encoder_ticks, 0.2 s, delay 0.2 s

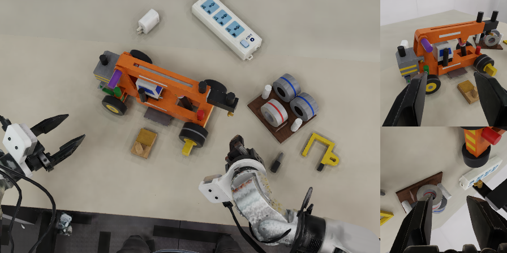R joints -54 -50 66 -37 -62 39 75, 313 -71 106, 72 10 -68, 45 68 57, 33. L joints 13 60 27 -5 -54 16 -53, 280 242 163, 75 -64 -19, -65 -76 1, 47. Camera 60 -6 935, 32 5 -95, 15 -99 0
1430,1479,2794,1626,1345,2495,2902,33,2190,2731,2356,1994,1432,2235,1443,47

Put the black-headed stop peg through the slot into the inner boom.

1305,1342,2735,1862,1782,1999,2889,34,2208,2733,2378,2012,1446,2223,1424,48
